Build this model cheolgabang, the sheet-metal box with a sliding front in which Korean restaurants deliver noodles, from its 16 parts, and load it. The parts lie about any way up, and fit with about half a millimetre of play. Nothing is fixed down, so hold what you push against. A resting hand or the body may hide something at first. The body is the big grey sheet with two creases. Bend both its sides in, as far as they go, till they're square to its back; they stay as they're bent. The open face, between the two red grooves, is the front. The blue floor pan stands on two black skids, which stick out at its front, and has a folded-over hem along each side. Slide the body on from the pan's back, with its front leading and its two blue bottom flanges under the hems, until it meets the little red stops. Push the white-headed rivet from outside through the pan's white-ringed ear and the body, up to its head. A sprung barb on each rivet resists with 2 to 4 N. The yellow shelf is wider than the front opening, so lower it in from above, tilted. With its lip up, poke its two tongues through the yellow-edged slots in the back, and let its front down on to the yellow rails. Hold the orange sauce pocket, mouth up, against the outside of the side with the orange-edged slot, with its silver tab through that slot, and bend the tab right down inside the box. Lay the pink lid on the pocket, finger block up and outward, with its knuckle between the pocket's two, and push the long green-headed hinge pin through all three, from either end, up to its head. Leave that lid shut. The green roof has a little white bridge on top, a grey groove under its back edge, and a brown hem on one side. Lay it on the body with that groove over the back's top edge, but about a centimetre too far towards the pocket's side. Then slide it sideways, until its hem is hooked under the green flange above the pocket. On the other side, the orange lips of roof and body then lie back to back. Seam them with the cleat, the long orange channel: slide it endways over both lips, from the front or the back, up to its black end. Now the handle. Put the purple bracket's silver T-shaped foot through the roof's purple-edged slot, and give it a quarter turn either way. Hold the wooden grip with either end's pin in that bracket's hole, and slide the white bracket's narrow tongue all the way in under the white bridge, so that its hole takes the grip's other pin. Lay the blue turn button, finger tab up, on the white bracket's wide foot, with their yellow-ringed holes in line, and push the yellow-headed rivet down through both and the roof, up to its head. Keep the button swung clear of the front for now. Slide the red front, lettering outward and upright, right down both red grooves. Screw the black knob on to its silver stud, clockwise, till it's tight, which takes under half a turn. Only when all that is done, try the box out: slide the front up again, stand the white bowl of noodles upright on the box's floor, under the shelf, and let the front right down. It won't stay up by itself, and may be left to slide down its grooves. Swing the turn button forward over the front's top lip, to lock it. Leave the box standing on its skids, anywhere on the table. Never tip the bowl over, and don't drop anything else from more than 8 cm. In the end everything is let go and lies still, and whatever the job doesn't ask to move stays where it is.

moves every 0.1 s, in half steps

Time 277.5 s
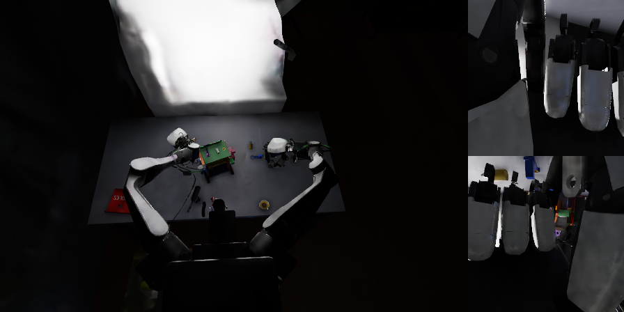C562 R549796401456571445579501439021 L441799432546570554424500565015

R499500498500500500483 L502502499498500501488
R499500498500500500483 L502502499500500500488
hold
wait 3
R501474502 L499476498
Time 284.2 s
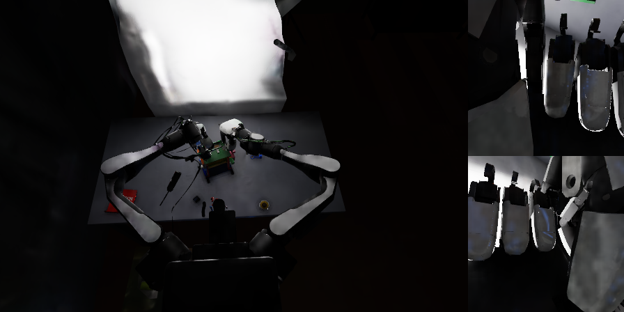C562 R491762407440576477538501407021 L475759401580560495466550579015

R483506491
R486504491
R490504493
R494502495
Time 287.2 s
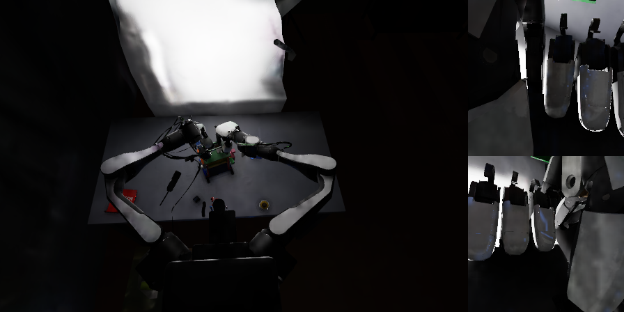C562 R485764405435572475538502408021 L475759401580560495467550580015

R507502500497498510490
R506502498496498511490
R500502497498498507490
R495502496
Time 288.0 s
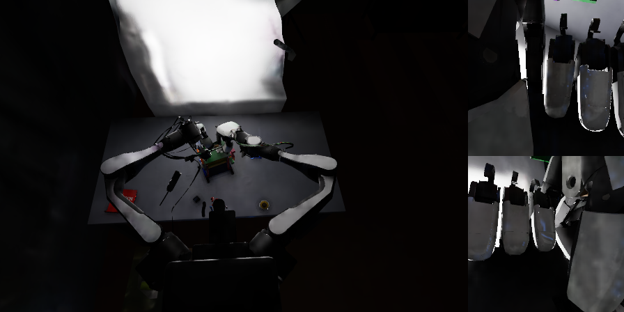C562 R485764405432568474538503407021 L475759401580560496466550580015

R486500491
R500500500500500500490 L500500500
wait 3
R500498497
R505498496 L500498500
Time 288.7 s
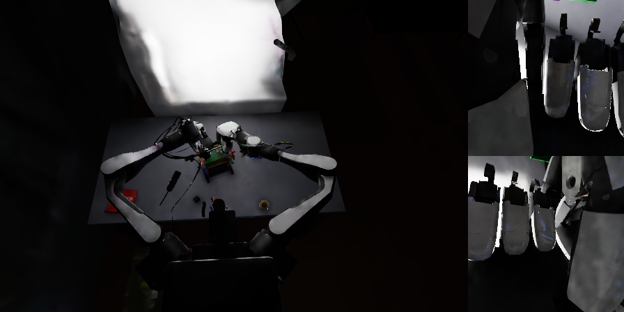C562 R485764405432568474537503407021 L475759401580560496466550580015

R502498496
R494500492
R490500493
R491500494
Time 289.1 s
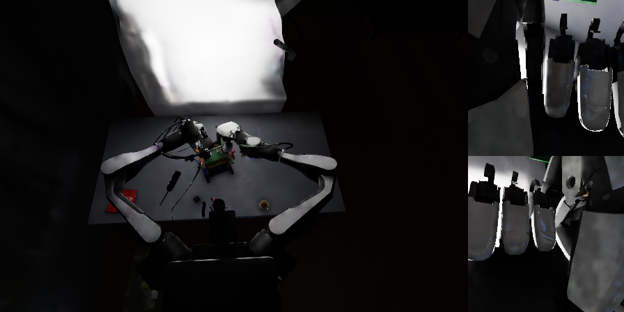C562 R485764405432569475537503407021 L475759401580560495466551579015

R490500493
R487498493
R486500491
R484500489
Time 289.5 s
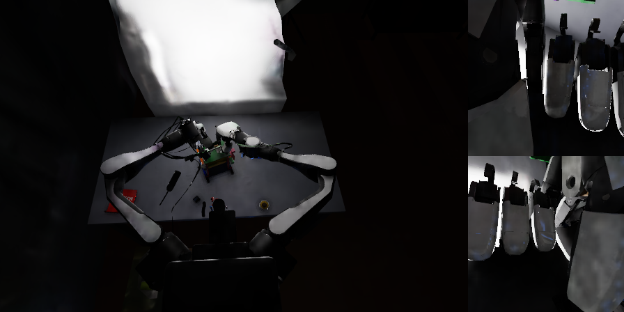C562 R485764405432569476536503407021 L474759401580560496466550579015

R484500489
R487500490
R487500490
R487500490
R487500490
R487500490
R487500490
R487500490
R490498490
R493496490
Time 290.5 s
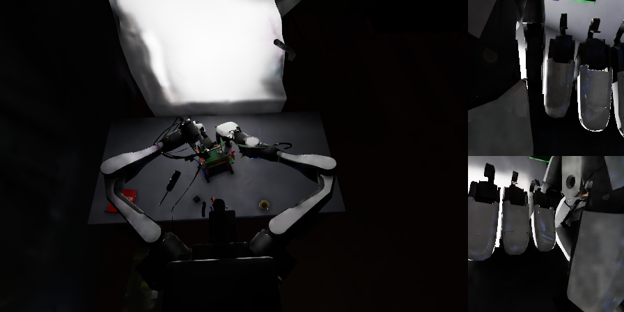C562 R484764405432569476536503407021 L474759401579561495466550580015

R493496490
R491494492
R487496490
R484496489
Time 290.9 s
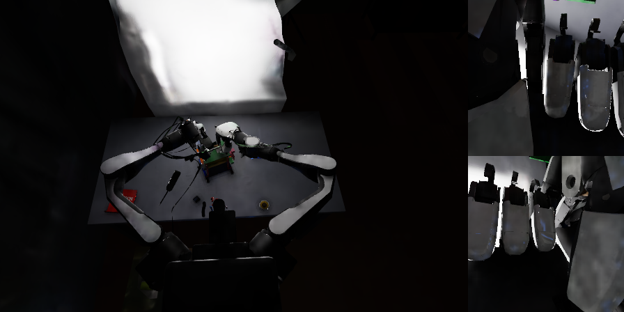C562 R484764405432570476536503407021 L474759401579561495466550580015

R483496491
R482496489
R483496491
R483496491
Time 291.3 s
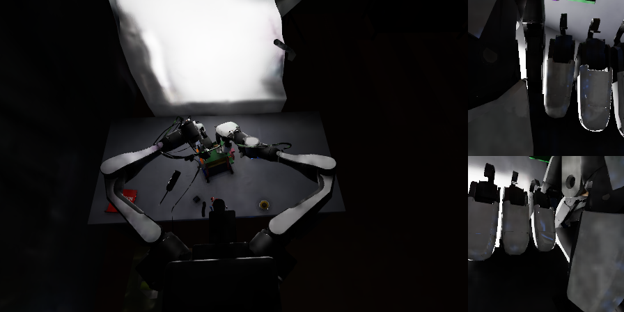C562 R484764405432570477536503407021 L474759401579561495466550580015

R483496488
R483496488
R484496489
R484496489
R487496490
R494498495
hold
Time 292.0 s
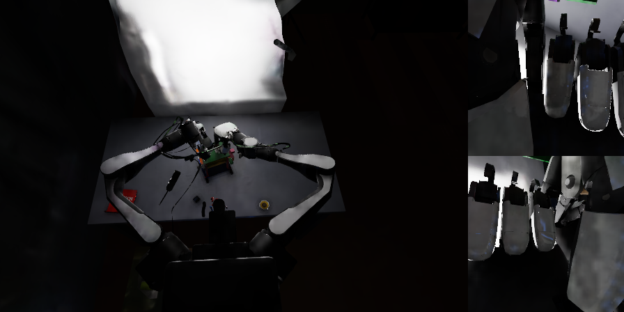C562 R482764404432569475537503407021 L474759401579561495466550579015

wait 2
L500498500500500500523
L500500500500500500523
L500500500500500500517
R504500505 L497500500500500503511
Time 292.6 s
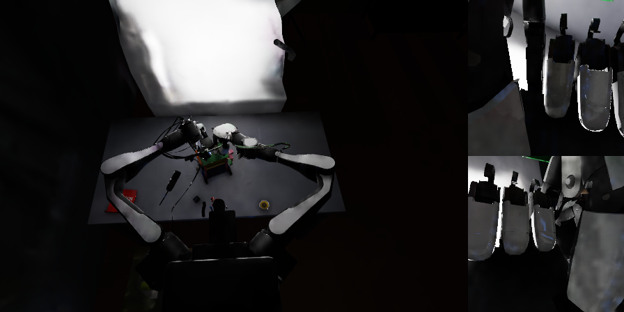C562 R481763403432568473539502408021 L475759401580560495467550580026

R509500508 L494500499500500503507
R509500508 L497502500500500500505
R509500508 L497500500500498500505
R508500507
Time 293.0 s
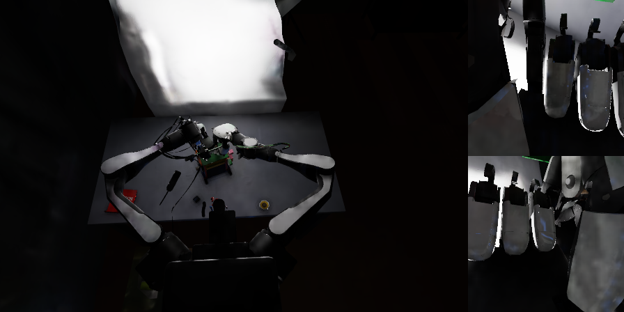C562 R481764402432568473539502408021 L475759401580560495467551580028

R506502505 L498498501
R505504504 L498498504
R504504502502502499522 L495474514
R502502503502500499522 L491454524
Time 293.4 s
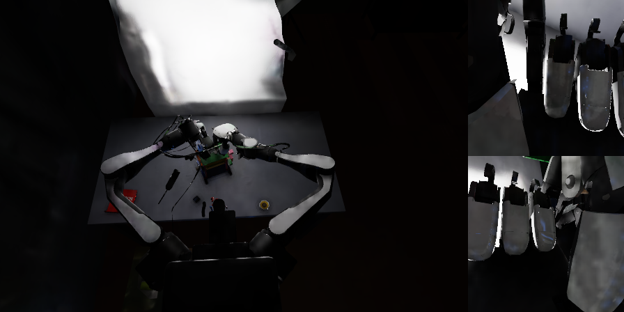C562 R481764403431568474538502408021 L475758401579560494467551580029

R502500503500500500519 L466462511501492504500
R501498502500500500511 L443484488497486510500
R501498502500500500508 L437500477495486514500
R501480502500500500506 L435508474497484512500
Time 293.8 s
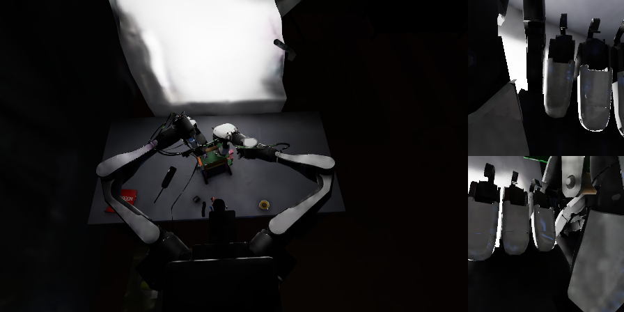C562 R481764403432569473538502408032 L465753401575566499458549577029

R504462502500502500505 L436514469497484512500
R502448503 L431520462495484514500
R503464500 L449516476497488510500
R520472503498506494500 L451516475497488510500
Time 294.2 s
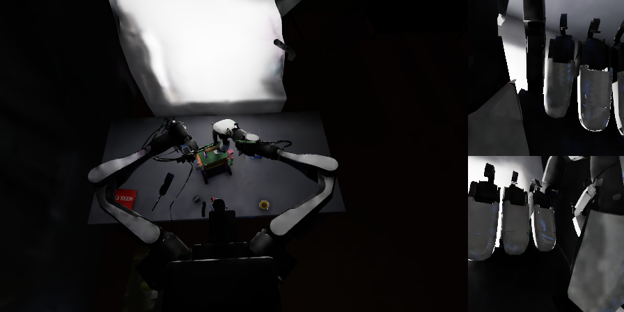C562 R482756403433570474538503408032 L455756395570571505448547571029

R539470505501508484500 L443516471498486511500
R546462505501514484500 L434520463497484515500
R530472503501510492500 L451514475497488510500
R534484502499510488500 L451514475497488510500
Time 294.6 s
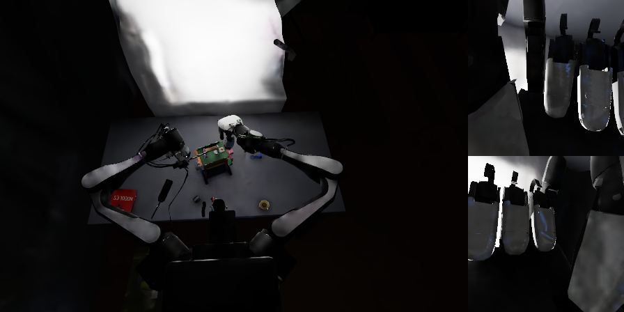C562 R490751405439577480533501405032 L445759390564576509439544566029

R546486505501510482500 L444518470498486511500
R557484509501514479500 L434522463497484515500
R538488506502510486500 L449514473497488510500
R538494504502510486500 L451512475497488510500
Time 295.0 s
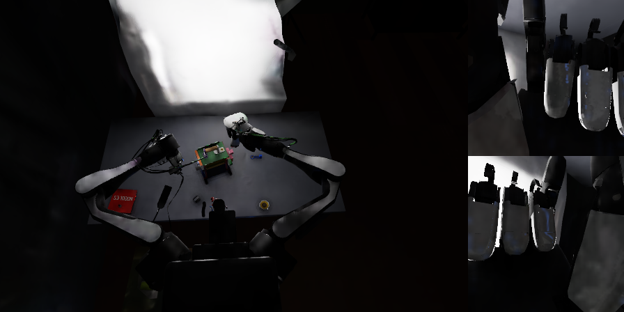C562 R498749406448584485526498403032 L436762384558581512431540560029

R546498505503510480500 L444516470498486511500
R557500509503512478500 L434522463495484514500
R540500507502510486500 L449514473497488510500
R539516505502508486500 L451512475497488510500
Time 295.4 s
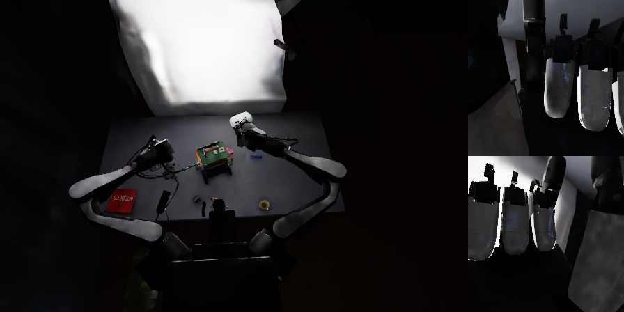C562 R507750408458590489519497402032 L426765379550585515423536553029

R545534506503510480500 L444516470498486511500
R556546508502512476500 L434520463498484514500
R540532502501508482500 L452512474497488510500
R531536504502506486500 L452512474497488510500
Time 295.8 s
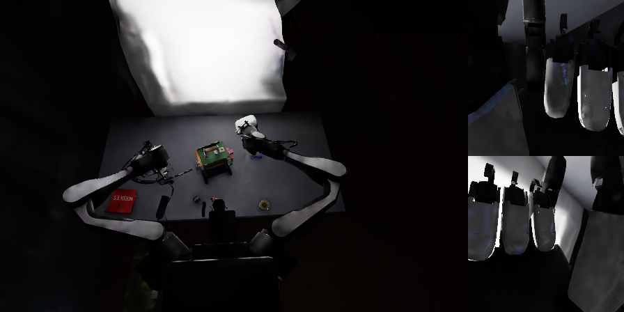C562 R515756409469595493512497401032 L416768373543589518417531546029

R535550506503506485500 L445516471498488511500
R543566507503508480500 L435520461497486515500
R531546504501506484500 L452512474497488510500
R529544505502504486500 L453512475497488510500
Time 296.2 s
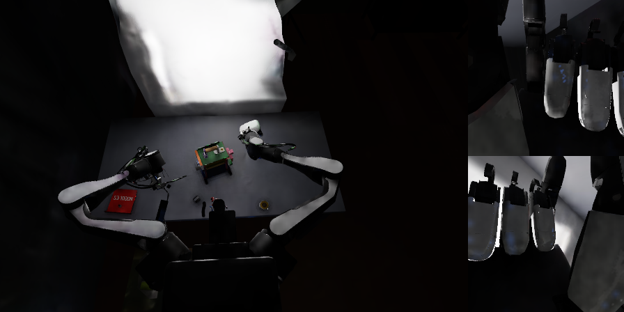C562 R522766410478597496507498400032 L407771368535592519411526539029

R533552507503506485500 L447516470498486511500
R544564509501508479500 L435520461495486514500
R532546506501506484500 L451512472496490511500
R529544505502506486500 L453510475497490510500
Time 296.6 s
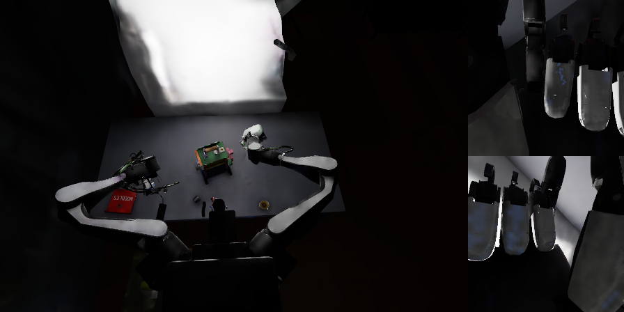C562 R528776411487599498502499400032 L397774362526595519407520531029

R535554506502508483500 L445516471498486511500
R543566507501508482500 L435518464495484514500
R531548504500506487500 L451512472496488511500
R512520503500502493500 L451512475498488511500
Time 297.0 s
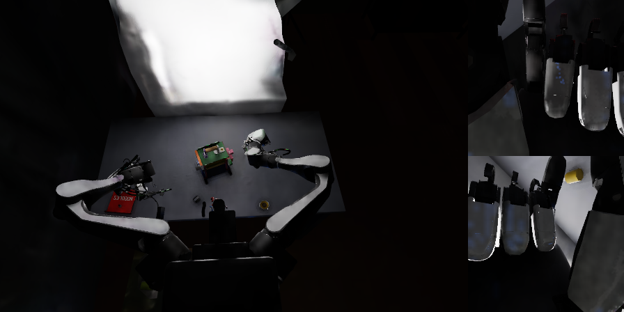C562 R535785411496600499497499400033 L387777356517596520403513522029

R502502503 L444516470498488511500
R500500503 L439518463495486514500
R500500503 L456510476497490510500
L465510481498492507500
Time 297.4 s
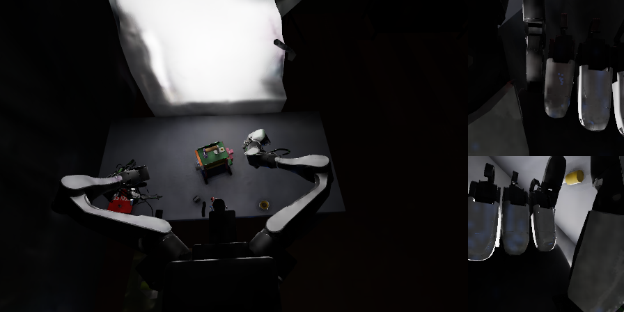C562 R535786412496600499497499400033 L378780351509598519401506515029

L469512483499492506500
L468510481498492507500
L475508484496494505500
L482508489
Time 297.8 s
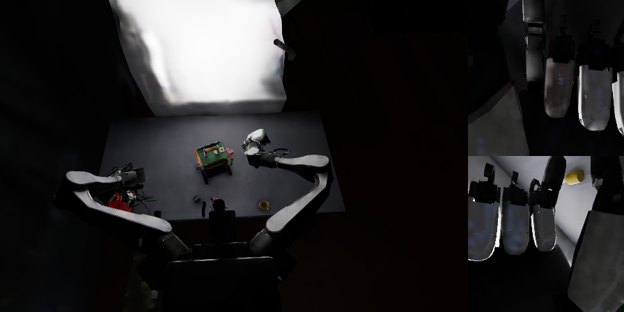C562 R535786412497600499497499400033 L373782348504598518401503510029

L486508491500498503500
L487506493500496503500
L487506493
L488506494500496503500
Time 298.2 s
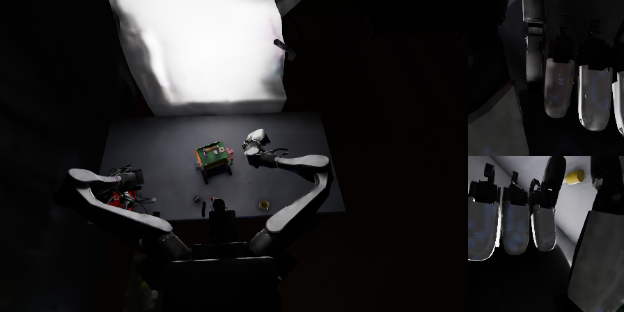C562 R535786412497600499497499400033 L370783346503598518400501508029

L487504493
L494504495
L496502498
hold
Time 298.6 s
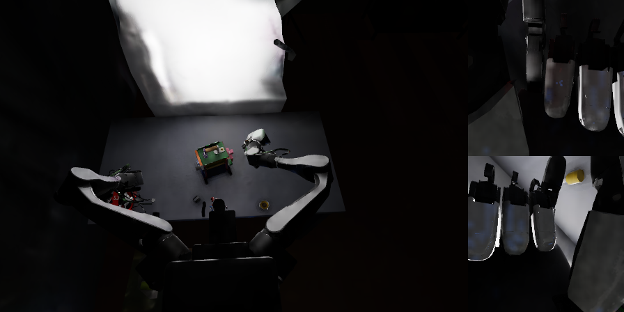C562 R535786412497600499497499400033 L369783345501598518400500507029

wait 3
R500520500
R500536500
R500542497
R499530496
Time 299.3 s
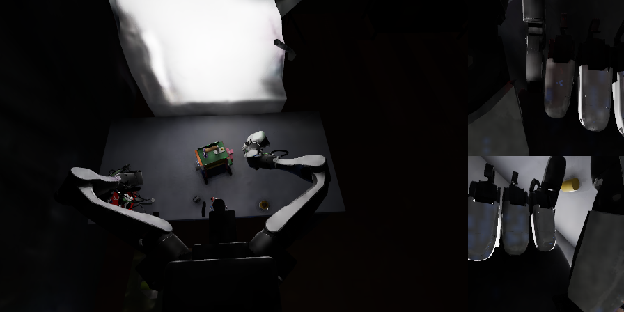C562 R535791412496600500497499400033 L369784345501598518400500507029

R499522498
R500520500
R500520500
R500514500
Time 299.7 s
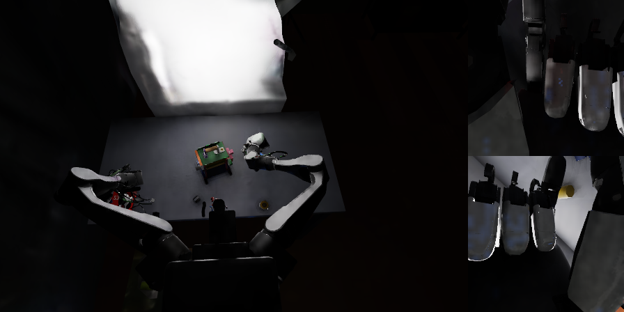C562 R535794412496600500497500400033 L369784345501598518400500507029

R500512500
R500514500
R502518499
R499518498
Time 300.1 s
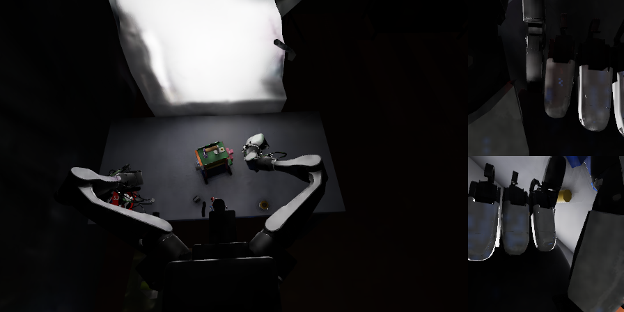C562 R535796412496600500497500400033 L369784345501598518400500507029

R499512498
R499506498502498499487
R500502500502498499487
R502502499500500500492
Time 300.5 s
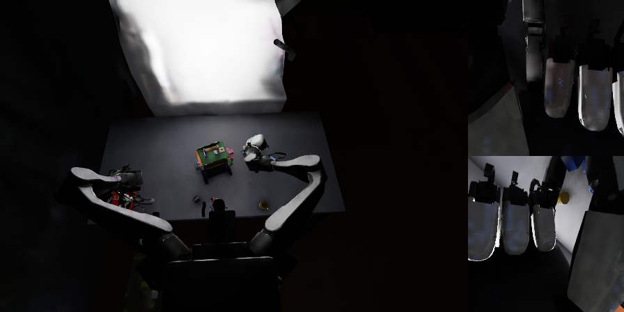C562 R535797412497600500498500400026 L369784345501598518400500507029

hold
hold
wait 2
R500500500500500500486
R500500500500500500486
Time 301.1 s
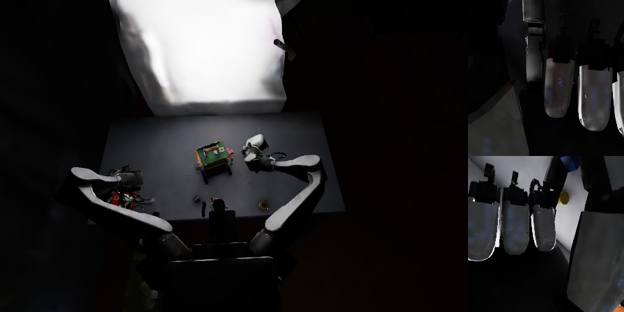C562 R535798412497600500498500400020 L369784345501598518400500507029

R500500500500500500491
hold
hold
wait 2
R500500500500500500492
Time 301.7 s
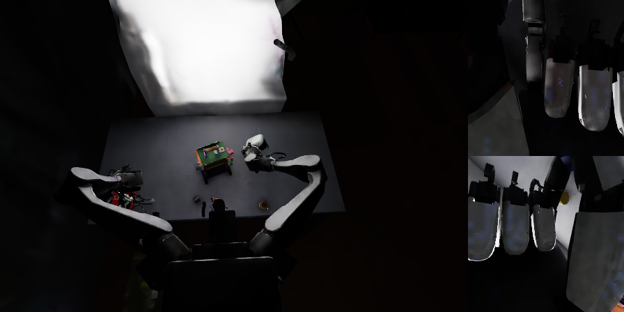C562 R535798412497600500498500400010 L369784345501598518400500507029

R500500500500500500492
R500500500500500500495
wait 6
R502472499
R504446499
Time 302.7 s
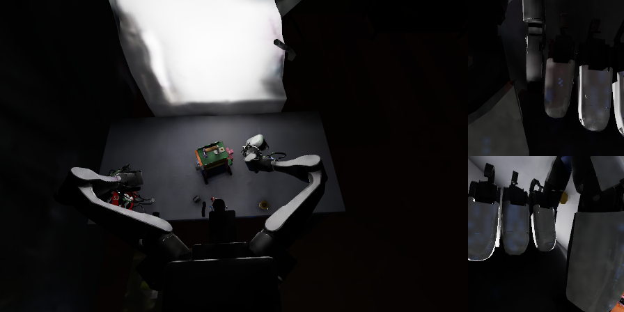C562 R534796411497600499498499400008 L369784345501598518400500507029

R498436504500490503496
R500438510500480503496
R499464508500470503496
R498484507498464504496
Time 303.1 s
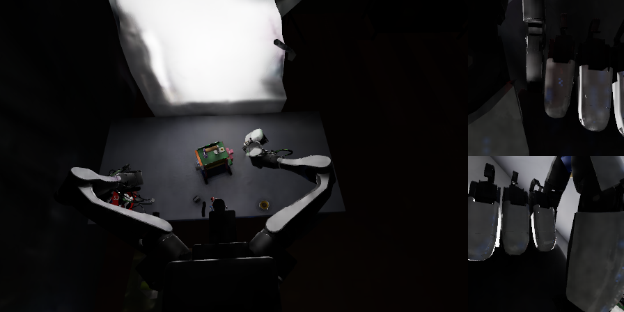C562 R533786413496600498514499401008 L369784345501598518400500507029

R496492505500460503496
R495490504498460501496
R494484502500460500496
R490482503501462502496
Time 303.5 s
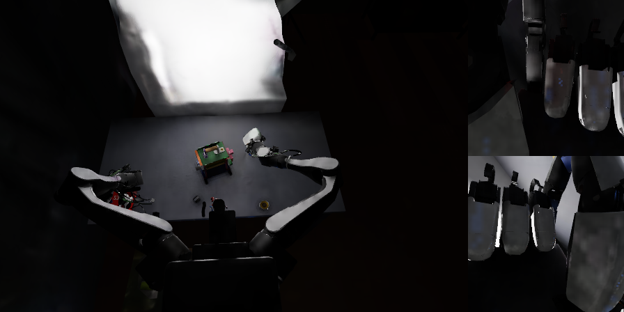C562 R531785414495600497537499407008 L369784345501598518400500507029

R490480503501462502496
R488476504502460499496
R483472508502460499496
R479470509502460499496
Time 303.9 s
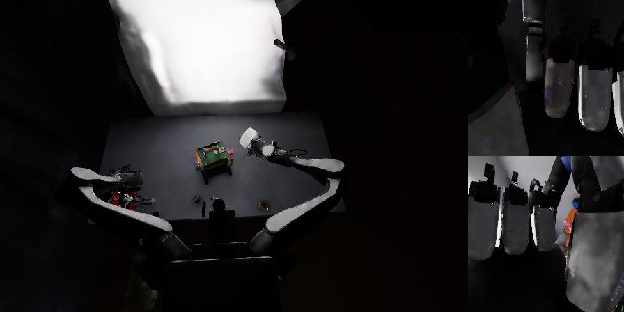C562 R526781414495600495563499422008 L369784345501598518400500507029

R471466515502460499496
R462464519502460499496
R449458526500460500496
R442456529497462502496
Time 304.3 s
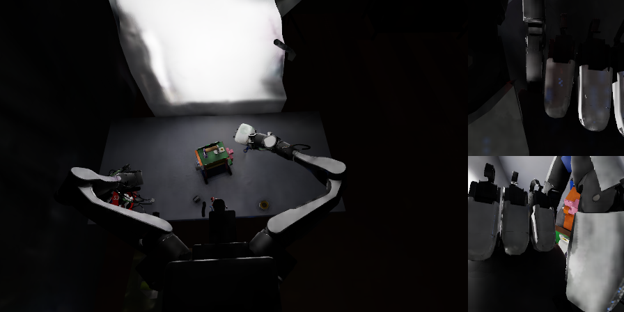C562 R519774417497600494581498441008 L369784345501598518400500507029

R433450531498458501496
R427446530498458501496
R424440525498460501496
R422436519500460500496
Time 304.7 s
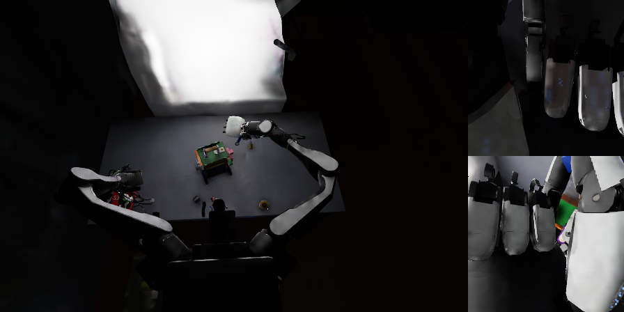C562 R508765422499600492592498462008 L369784345501598518400500507029

R422446504501464502496
R427460493500468503496
R443476488500476503496
R458500482498488501496
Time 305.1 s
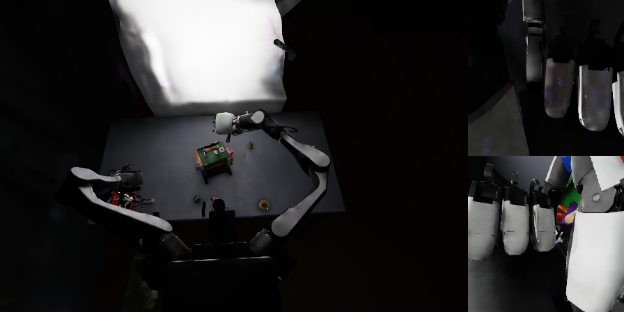C562 R495757422499600492599499483008 L369784345501598518400500507029

R470514477
R476518478
R479518479
R483514485
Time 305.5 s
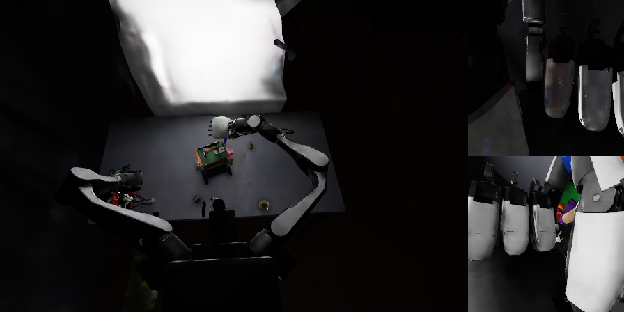C562 R491760418499600491599499484008 L369784345501598518400500507029

R486512488
R489510488
R489508488
R487508490
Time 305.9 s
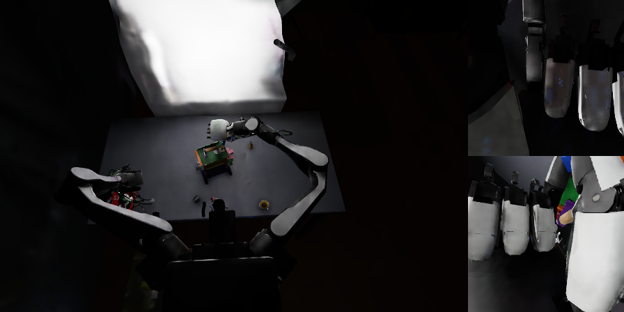C562 R489762416499600491599499484008 L369784345501598518400500507029

R487510490
R491506492
R494502495
hold
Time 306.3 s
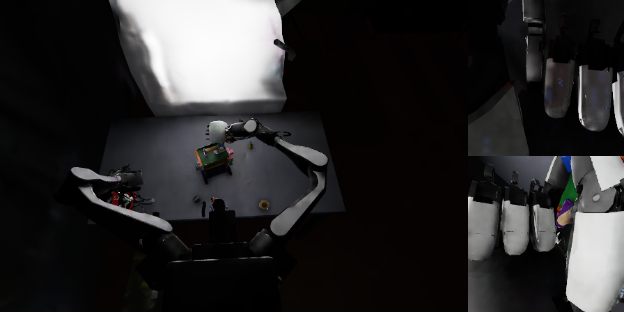C562 R488763415499600491599499484008 L369784345501598518400500507029

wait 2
R497502500500496503496
R499506498498494504496
R499508498495496504496
R502510503495496504496
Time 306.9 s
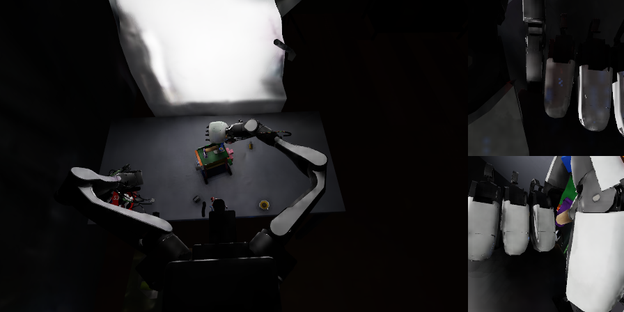C562 R487763415498600490599501486008 L369784345501598518400500507029

R501508504496496505496
R501510502496496505496
R501506502
R502504499
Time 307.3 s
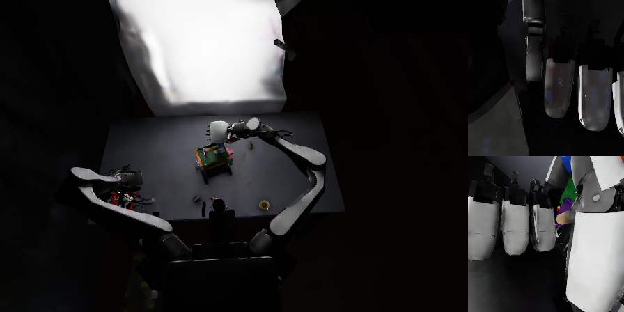C562 R487764415494599488599504488008 L369784345501598518400500507029

R500504500
R500504500
R500504500
R502504499
hold
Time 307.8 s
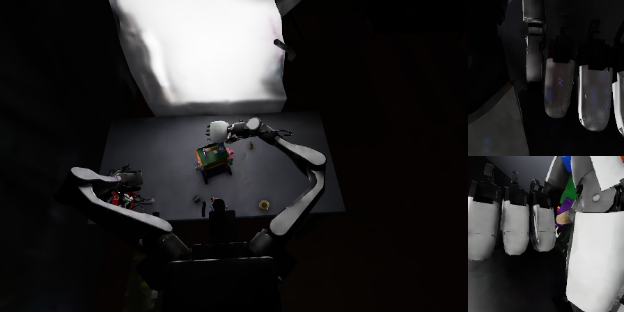C562 R487764415494599488599504488008 L369784345501598518400500507029

hold
hold
R500500500
hold
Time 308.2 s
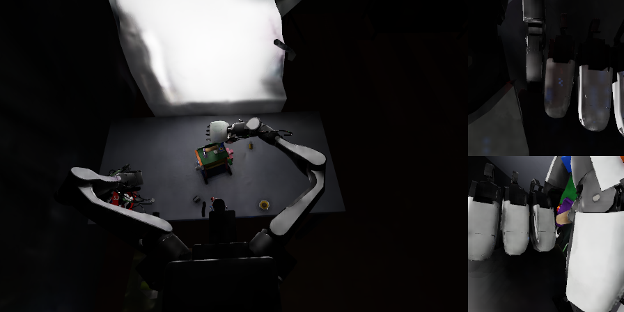C562 R487764415494599488599505489008 L369784345501598518400500507029

hold
hold
R503498500509500498496
R503494500518498497496
R504492499522498496496
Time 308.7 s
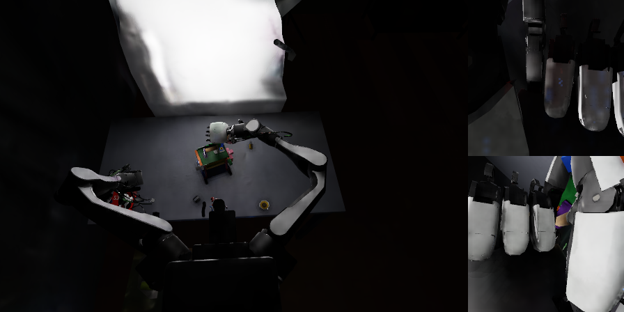C562 R487764416496600494599504489008 L369784345501598518400500507029

R503490498520498497496
R499494496514492499496
R495496496508484501496
R493498498506482501496
